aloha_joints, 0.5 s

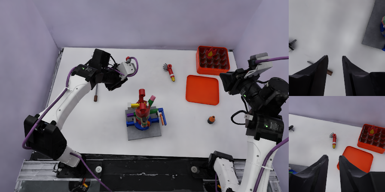R joints -17 46 68 -31 -35 0, 261 -282 402, 95 30 -12, 30 -95 -8, 17. L joints -22 88 81 -45 19 42, 350 129 217, 43 -51 -74, -89 -39 -24, 23. Camera -166 15 965, 51 0 -86, 0 -100 0
[-0.384, 1.539, 1.421, -0.777, 0.329, 0.740, 0.27, -0.304, 0.799, 1.194, -0.543, -0.603, 0.005, 0.19]

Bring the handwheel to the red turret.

[-0.346, 1.657, 1.326, -0.441, 0.048, 0.634, 0.26, -0.304, 0.799, 1.194, -0.543, -0.603, 0.005, 0.20]
